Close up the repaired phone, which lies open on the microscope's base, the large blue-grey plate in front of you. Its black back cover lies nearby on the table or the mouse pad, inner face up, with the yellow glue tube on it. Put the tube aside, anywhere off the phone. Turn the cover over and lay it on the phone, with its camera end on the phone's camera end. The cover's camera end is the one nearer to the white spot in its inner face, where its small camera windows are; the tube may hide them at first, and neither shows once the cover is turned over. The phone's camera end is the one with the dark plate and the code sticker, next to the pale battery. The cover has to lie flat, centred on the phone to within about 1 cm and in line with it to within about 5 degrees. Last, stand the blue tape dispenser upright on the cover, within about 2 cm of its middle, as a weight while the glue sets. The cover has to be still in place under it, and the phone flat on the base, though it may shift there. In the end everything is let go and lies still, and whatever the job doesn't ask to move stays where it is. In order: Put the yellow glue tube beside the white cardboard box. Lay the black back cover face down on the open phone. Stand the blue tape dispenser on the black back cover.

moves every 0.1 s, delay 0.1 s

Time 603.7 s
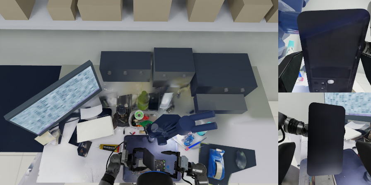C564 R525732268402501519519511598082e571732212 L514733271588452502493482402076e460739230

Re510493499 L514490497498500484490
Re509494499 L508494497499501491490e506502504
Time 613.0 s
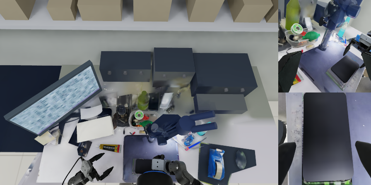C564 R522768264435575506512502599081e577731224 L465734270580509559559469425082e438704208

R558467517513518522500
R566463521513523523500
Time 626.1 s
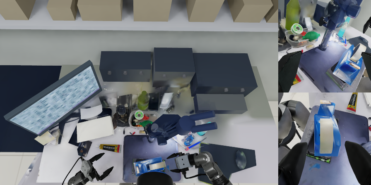C564 R536740265420559488480492598051e592712227 L465734270580509559559469425082e438704208

hold
hold
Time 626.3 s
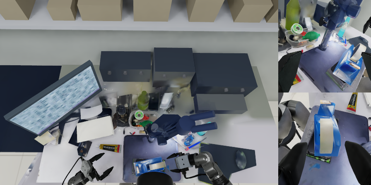C564 R536740265420559488480492598051e592712227 L465734270580509559559469425082e438704208

done
